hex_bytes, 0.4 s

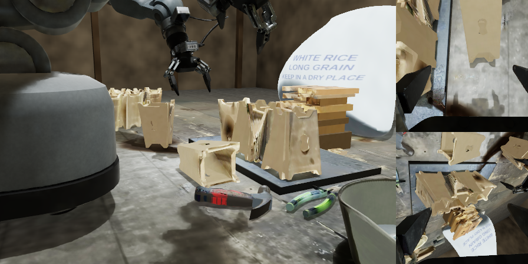R 80 -41 651, 8 69 72, -65 -51 56, 99. L -10 88 960, 29 85 -45, -89 6 -46, 101. Camera 298, 0 21 98, 100 0 0

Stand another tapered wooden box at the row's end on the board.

80080080080080080005575C94BA077E98FB7B5001
